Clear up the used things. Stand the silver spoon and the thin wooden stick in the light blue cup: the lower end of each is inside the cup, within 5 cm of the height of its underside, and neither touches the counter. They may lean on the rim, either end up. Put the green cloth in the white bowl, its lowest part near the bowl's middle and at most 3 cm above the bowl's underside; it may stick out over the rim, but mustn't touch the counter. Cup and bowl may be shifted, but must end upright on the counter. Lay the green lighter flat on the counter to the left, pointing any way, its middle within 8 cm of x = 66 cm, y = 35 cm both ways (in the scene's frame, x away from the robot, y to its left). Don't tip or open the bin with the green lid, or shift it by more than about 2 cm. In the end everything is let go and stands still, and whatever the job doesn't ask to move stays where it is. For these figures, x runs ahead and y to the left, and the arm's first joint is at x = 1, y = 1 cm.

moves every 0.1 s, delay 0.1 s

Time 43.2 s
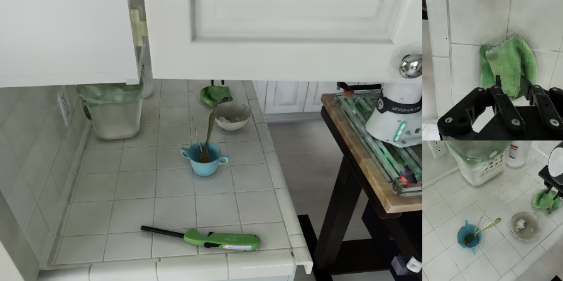C539 R506673544499600500401499483036e595543497

R501499498
R501498498
R502499499
R502499499
hold
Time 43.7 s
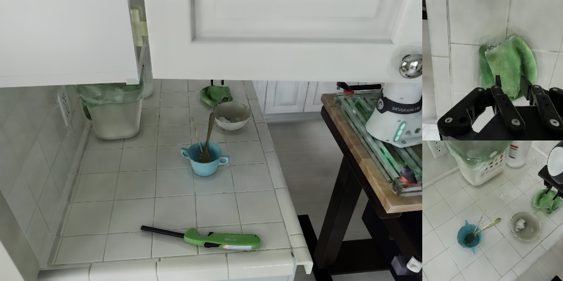C539 R506673544500600499401500483036e595543497

hold
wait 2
R501499500500500500527
R501499500500500500527
R501499500500500500524
R501499500500500500514
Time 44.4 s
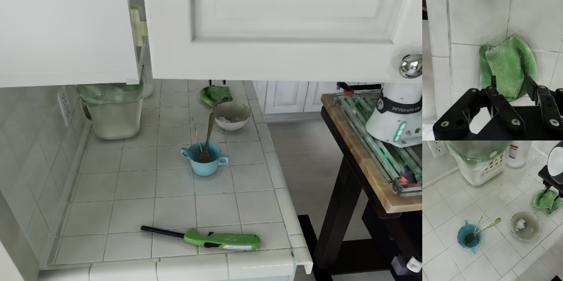C539 R506673544500600499401500483059e595543497

hold
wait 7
R501506500
R500514500501501500500
R500520500
R498525501501502500500
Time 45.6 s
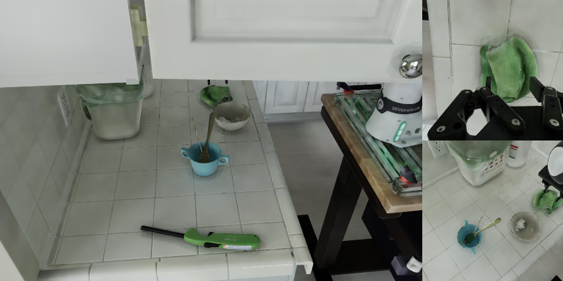C539 R507673544500600499401500483063e594543497

R495526502
R494523503
R493520504
R492518504
R491517503
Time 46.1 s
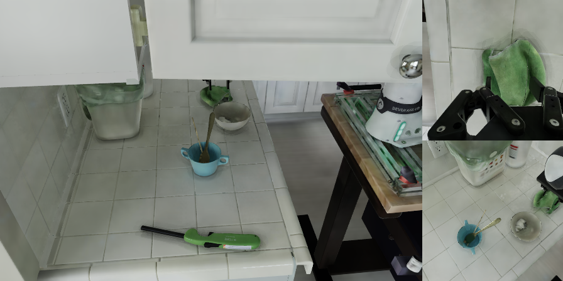C539 R508679543502600499401501485063e592545497

R491516503
R491516503
R491517504
R491515504
R491513504
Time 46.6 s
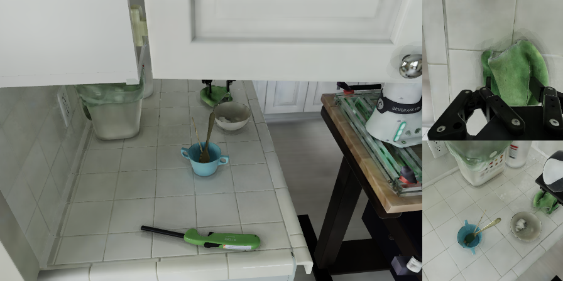C539 R508681543501600499401501485063e591546497

R491511504
R491510504
R492509504
R494509503
R496508502
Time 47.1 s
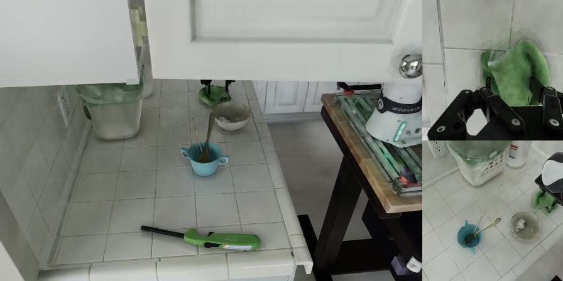C539 R506682544500600500401500485063e590548498

R498507501
R499505500
R500504500
R501504500
R501503500
